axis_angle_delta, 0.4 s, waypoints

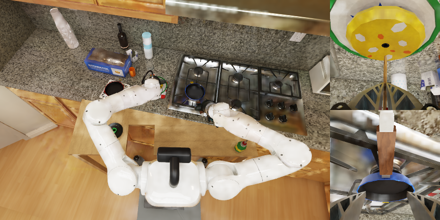R 477 -183 111, 64 15 -75, -22 98 0, 50. L 648 125 121, 75 5 -66, -6 100 1, 3. Camera -111 20 1102, 47 3 -88, 3 -100 -1

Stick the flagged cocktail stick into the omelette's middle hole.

right position: 0.0 0.0 0.0; rotation: 0.52 -0.81 0.26 0.1; gripper: 5.0
left position: -0.6 -0.1 -1.2; rotation: -0.79 -0.11 0.60 1.2; gripper: 0.0
